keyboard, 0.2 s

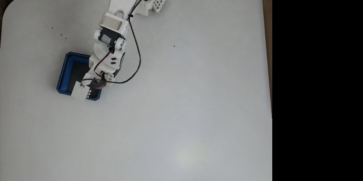R -80 636 140, -18 92 -36, -89 1 46, 11. Camera 723, -1 98 19, 100 1 0

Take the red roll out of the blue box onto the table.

> d30 r1 s3 q5 l1 x11
